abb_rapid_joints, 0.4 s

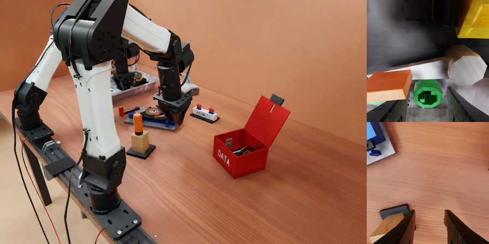R joints 17 92 64 -50 0 10, 308 -153 114, 20 6 -98, 12 -99 -4, 34. L joints 12 138 108 -61 0 14, 442 355 18, -1 0 -100, 0 -100 0, 39. Camera -183 -695 521, 60 62 -50, 72 -70 0
T_ROB_R: MoveAbsJ [17.4,91.8,63.6,-49.9,-0.1,10.2], vmax, fine, tool0;
T_ROB_R: g_MoveTo 34.1;
T_ROB_L: MoveAbsJ [12.3,137.9,107.8,-60.6,0.2,13.5], vmax, fine, tool0;
T_ROB_L: g_MoveTo 38.7;

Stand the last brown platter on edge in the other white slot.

T_ROB_R: g_MoveTo 33.9;
T_ROB_L: MoveAbsJ [10.9,131.6,113.8,-69.3,0.0,14.9], vmax, fine, tool0;
T_ROB_L: g_MoveTo 39.6;
